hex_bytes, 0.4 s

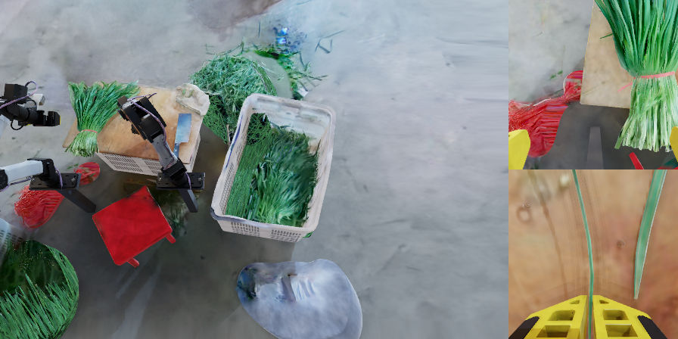R -505 1311 849, 3 99 16, 98 0 -19, 3. L -886 1138 801, 0 91 41, 100 0 0, 94. Camera 1703, 0 89 45, 100 0 0

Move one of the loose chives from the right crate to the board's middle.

8188037627FB8097F8C31800800800800800800013
